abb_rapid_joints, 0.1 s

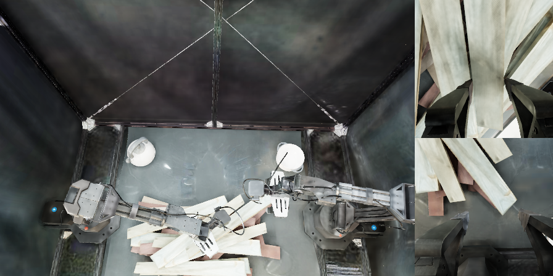R joints -11 -25 32 3 68 -11, 42 -192 207, -1 26 -97, 100 0 -1, 62. L joints -10 17 3 -4 64 -46, -94 31 120, -9 -11 -99, -79 -60 14, 40. Camera -190 11 1251, 41 1 -91, 3 -100 0
T_ROB_R: MoveAbsJ [-10.9,-24.6,31.9,2.6,68.0,-11.4], vmax, fine, tool0;
T_ROB_R: g_MoveTo 62.0;
T_ROB_L: MoveAbsJ [-10.2,16.8,3.3,-4.0,63.9,-45.8], vmax, fine, tool0;
T_ROB_L: g_MoveTo 40.3;

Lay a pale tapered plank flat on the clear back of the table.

T_ROB_R: g_MoveTo 62.4;
T_ROB_L: MoveAbsJ [-10.4,15.8,2.5,-4.1,64.1,-46.0], vmax, fine, tool0;
T_ROB_L: g_MoveTo 27.9;
